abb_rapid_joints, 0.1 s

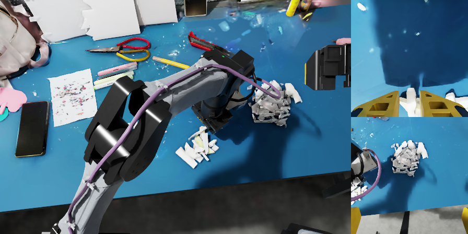R joints -13 77 98 -83 -7 -11, 277 -273 316, 47 2 -89, 1 -100 -2, 93. L joints -43 133 105 -64 0 10, 319 -66 23, -2 3 -100, -80 -60 0, 15. Camera 0 -5 719, 44 4 -90, 2 -100 -3
T_ROB_R: MoveAbsJ [-12.7,77.3,97.6,-83.3,-7.1,-11.4], vmax, fine, tool0;
T_ROB_R: g_MoveTo 93.0;
T_ROB_L: MoveAbsJ [-43.3,132.8,104.9,-63.9,-0.4,9.9], vmax, fine, tool0;
T_ROB_L: g_MoveTo 15.0;

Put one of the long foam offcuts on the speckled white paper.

T_ROB_L: MoveAbsJ [-43.5,132.7,104.8,-63.1,-0.4,9.1], vmax, fine, tool0;
T_ROB_L: g_MoveTo 6.1;
